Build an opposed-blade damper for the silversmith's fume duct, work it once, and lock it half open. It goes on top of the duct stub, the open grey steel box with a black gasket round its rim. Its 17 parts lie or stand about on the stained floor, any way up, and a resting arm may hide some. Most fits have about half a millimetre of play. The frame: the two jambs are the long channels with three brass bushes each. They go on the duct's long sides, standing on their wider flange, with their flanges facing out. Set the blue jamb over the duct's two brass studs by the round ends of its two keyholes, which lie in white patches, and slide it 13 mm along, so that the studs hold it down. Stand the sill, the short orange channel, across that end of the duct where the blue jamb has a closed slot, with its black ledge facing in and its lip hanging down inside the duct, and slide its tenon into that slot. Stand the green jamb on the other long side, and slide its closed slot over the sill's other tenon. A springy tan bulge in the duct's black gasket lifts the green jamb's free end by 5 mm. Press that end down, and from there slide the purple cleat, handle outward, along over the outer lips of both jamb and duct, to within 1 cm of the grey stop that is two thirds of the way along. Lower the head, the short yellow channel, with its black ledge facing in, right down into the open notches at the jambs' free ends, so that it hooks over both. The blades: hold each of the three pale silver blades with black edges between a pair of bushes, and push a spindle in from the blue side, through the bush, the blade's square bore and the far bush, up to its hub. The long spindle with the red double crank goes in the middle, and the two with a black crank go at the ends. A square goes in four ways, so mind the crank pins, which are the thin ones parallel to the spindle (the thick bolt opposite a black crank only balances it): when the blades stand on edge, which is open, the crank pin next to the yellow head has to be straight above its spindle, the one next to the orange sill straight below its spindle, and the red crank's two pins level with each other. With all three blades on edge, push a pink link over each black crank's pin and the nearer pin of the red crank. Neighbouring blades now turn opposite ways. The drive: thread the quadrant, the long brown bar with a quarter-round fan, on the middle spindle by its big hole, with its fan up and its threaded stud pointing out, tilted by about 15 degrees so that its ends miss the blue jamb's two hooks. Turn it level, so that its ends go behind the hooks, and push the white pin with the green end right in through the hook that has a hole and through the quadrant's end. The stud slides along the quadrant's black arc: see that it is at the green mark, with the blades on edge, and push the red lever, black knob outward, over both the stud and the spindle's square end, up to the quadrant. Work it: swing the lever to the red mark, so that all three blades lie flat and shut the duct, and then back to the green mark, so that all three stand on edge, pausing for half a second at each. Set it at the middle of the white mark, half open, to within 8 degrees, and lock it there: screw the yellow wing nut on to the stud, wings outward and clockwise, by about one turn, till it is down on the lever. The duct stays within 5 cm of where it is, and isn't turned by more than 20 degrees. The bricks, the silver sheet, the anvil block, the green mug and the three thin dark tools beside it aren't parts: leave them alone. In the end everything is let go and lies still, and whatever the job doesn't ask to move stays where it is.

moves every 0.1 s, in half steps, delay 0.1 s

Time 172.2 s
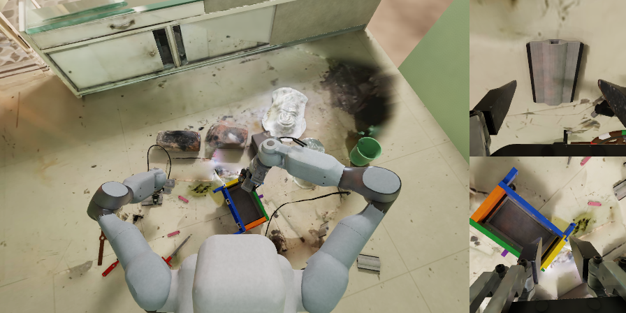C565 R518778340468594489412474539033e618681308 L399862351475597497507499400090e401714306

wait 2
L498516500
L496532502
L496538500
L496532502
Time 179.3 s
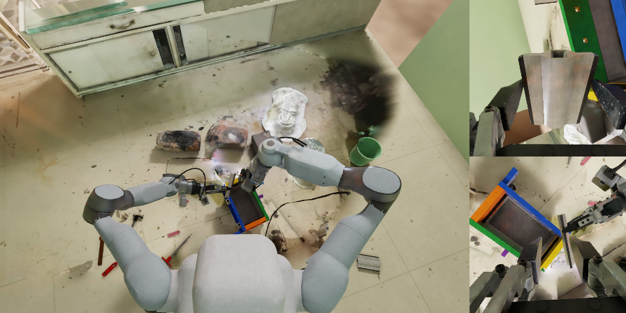C565 R518778340468594489412474539033e618681308 L508810341595532497469594514075e398713303

L517460438495520486490e498502498
L509474465495512490490e500502500
L505486488498504494490e500502500
L504496498
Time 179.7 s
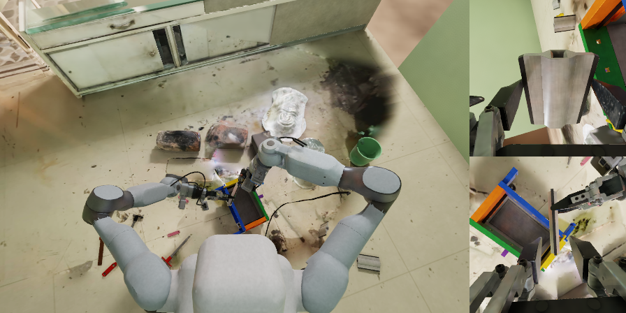C565 R518778340468594489412474539033e618681308 L509805333596526488476596515075e397713303

L504496498
L504496498
L504494498
L504494498
L504496498
hold
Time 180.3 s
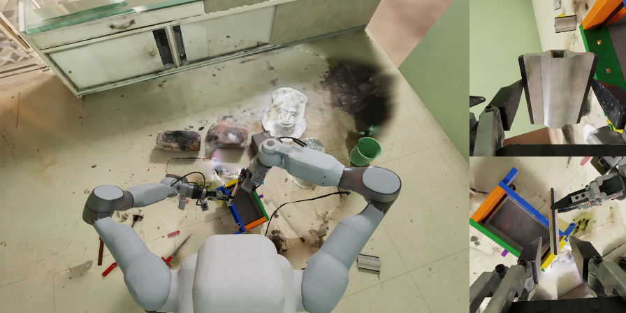C565 R518778340468594489412474539033e618681308 L510804332596526488476596515075e397713303

hold
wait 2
R492526499500498500487
R482552495500498500487
R479566488498498500491
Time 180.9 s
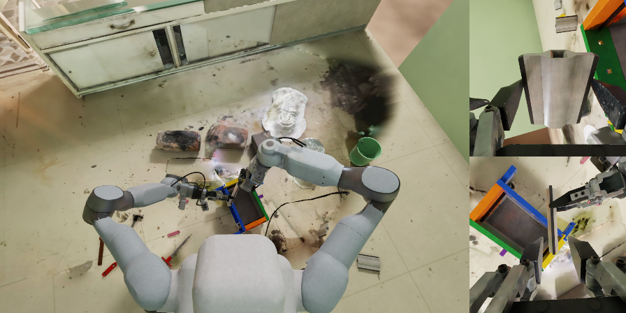C565 R517783341467594489412474538023e617683309 L510804332596525487477596515075e397713303

R483558489
R488544495
R488534495
R490530495
